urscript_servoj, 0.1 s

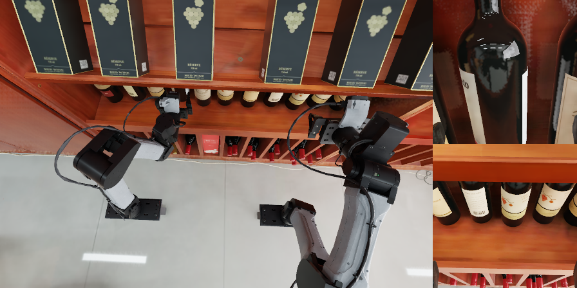R joints -17 52 65 -48 -16 -10, 277 -338 305, 84 3 -55, 3 -100 -1, 98. L joints -29 106 34 71 -27 0, 431 154 152, 100 -2 -2, -2 -100 -1, 88. Camera -10 -14 837, 33 0 -94, 5 -100 1
servoj([-0.3050, 0.9009, 1.1268, -0.8300, -0.2834, -0.1804]) # right
rq_move(0) # right
servoj([-0.4987, 1.8537, 0.5903, 1.2427, -0.4721, -0.0006]) # left
rq_move(27) # left

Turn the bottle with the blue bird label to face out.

servoj([-0.4668, 1.8278, 0.5670, 1.2608, -0.4223, 0.0017]) # left
rq_move(25) # left
